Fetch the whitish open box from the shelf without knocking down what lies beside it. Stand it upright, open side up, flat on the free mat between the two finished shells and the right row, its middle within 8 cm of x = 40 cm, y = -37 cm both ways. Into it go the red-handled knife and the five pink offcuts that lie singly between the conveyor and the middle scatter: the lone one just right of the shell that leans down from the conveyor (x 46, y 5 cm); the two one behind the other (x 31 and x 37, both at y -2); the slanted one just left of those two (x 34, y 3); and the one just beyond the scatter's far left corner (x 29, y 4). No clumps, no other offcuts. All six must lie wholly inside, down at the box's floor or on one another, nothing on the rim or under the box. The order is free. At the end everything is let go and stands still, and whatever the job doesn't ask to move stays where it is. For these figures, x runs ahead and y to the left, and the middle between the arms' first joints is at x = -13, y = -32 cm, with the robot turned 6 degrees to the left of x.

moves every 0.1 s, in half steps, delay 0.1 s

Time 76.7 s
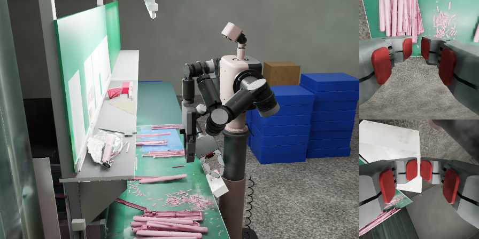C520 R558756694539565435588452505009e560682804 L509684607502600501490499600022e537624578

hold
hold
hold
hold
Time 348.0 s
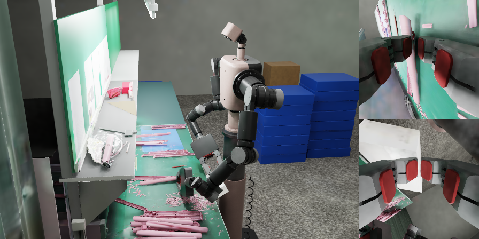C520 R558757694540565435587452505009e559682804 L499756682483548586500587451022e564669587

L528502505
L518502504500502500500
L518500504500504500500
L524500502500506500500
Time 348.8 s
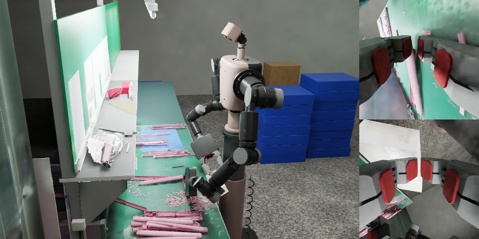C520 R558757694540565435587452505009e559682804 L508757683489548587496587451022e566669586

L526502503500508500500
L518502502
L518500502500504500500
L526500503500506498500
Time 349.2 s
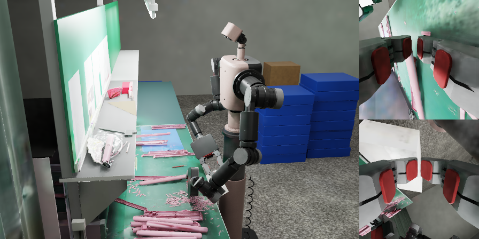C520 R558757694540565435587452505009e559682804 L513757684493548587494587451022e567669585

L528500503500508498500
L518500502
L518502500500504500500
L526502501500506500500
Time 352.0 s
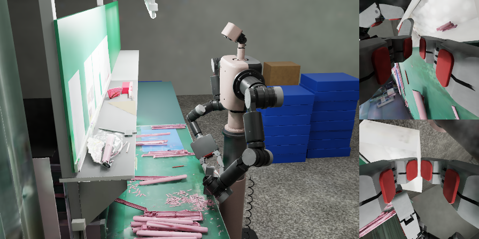C520 R558757694540565435587452505009e559682804 L542754683512549587484587453024e575666577

L498472498
L498472500
L498474500
L498476500
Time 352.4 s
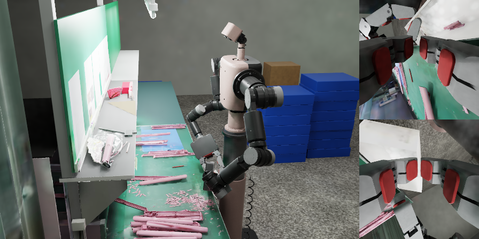C520 R558757694540565435587452505009e559682804 L542749683512549587484587453021e575664574

L496474500
L492474499
L490474499
L490474499
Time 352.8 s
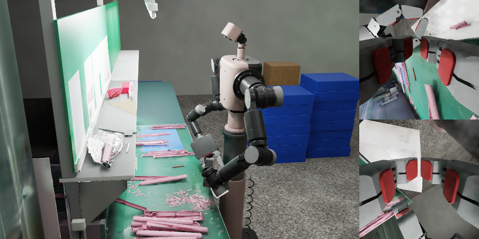C520 R558757694540565435587452505009e559682804 L542743683512548587484587454021e575661571

L490474499
L492474501
L492474501
L490474499
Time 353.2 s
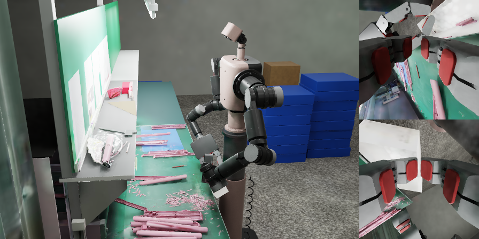C520 R558757694540565435587452505009e559682804 L540737683512548587484587454023e574659569

L492484499
L496494500
hold
hold
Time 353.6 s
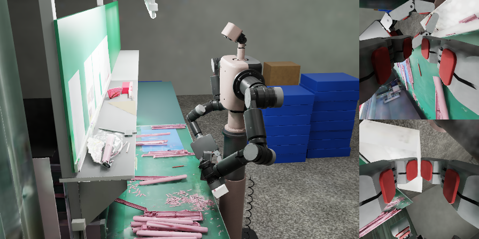C520 R558757694540565435587452505009e559682804 L538734683512549587484587453024e574657568

hold
hold
hold
hold
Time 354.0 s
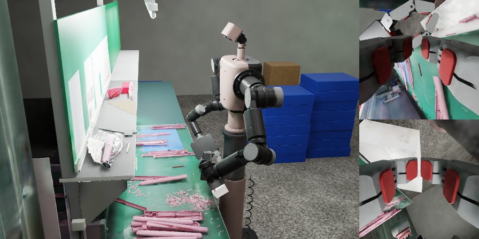C520 R558757694540565435587452505009e559682804 L538734683512549587484587453024e574657568

hold
hold
hold
hold
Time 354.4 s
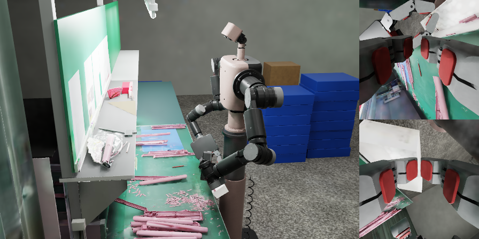C520 R558757694540565435587452505009e559682804 L538734683512549587484587453023e574657568

hold
hold
hold
hold
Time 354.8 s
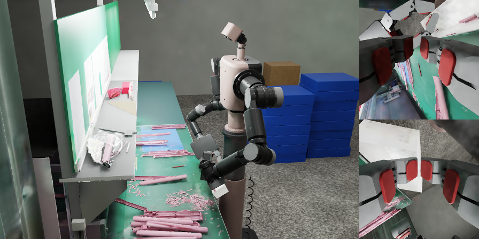C520 R558757694540565435587452505009e559682804 L538734683512549587484587453022e574657568

hold
hold
hold
hold
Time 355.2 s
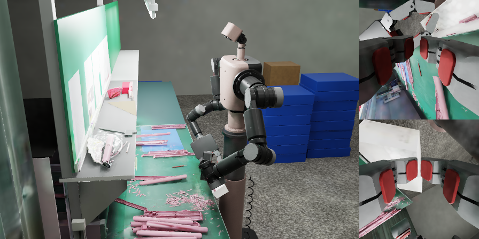C520 R558757694540565435587452505009e559682804 L538734683512549587484587453021e574657568

hold
hold
hold
hold
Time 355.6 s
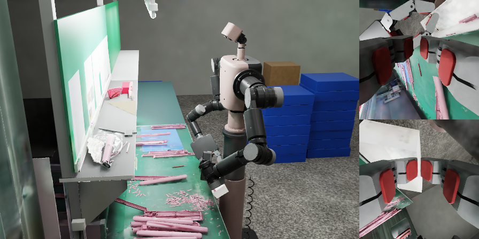C520 R558757694540565435587452505009e559682804 L538734683512549587484587453021e574657568

hold
hold
hold
hold
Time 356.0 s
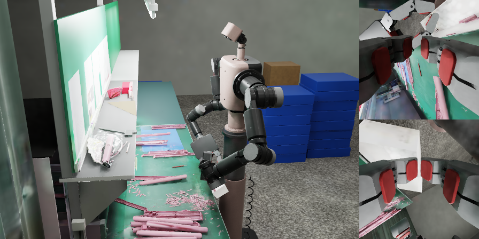C520 R558757694540565435587452505009e559682804 L538734683512549587484587453022e574657568

hold
hold
hold
hold
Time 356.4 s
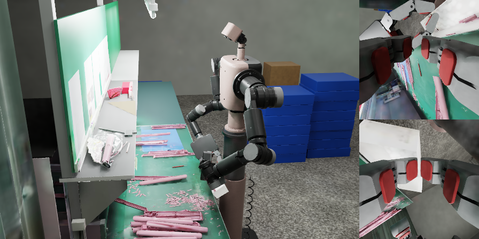C520 R558757694540565435587452505009e559682804 L538734683512549587484587453024e574657568

hold
hold
hold
hold
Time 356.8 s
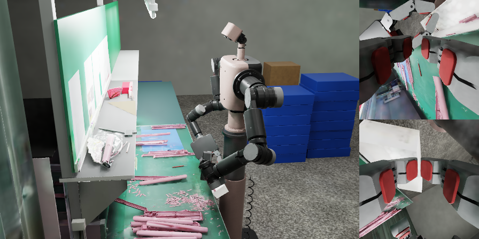C520 R558757694540565435587452505009e559682804 L538734683512549587484587453024e574657568

hold
hold
hold
hold
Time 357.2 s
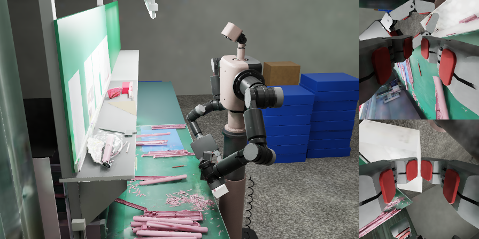C520 R558757694540565435587452505009e559682804 L538734683512549587484587453024e574657568

hold
hold
hold
hold
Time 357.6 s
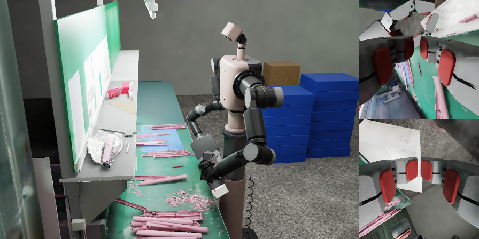C520 R558757694540565435587452505009e559682804 L538734683512549587484587453020e574657568

hold
hold
hold
hold
